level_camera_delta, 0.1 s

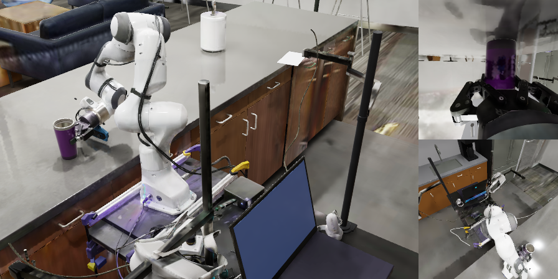R -586 944 1558, -56 18 -81, 83 1 -56, 77. Camera 1029, 0 52 86, 100 0 0

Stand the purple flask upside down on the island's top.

R508479509498504497460
